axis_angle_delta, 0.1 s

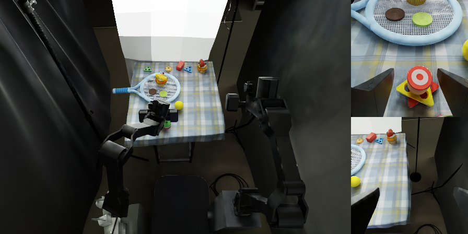R 352 -253 283, 76 1 -65, -2 -100 -3, 86. L 453 102 46, 77 3 -63, 2 -100 -1, 52. Camera -132 23 927, 53 0 -85, -1 -100 0

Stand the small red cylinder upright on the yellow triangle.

right position: 0.0 0.0 0.0; rotation: -0.56 -0.82 -0.12 0.1
left position: -0.7 0.2 3.2; rotation: -0.29 -0.94 0.20 0.3; gripper: 5.2
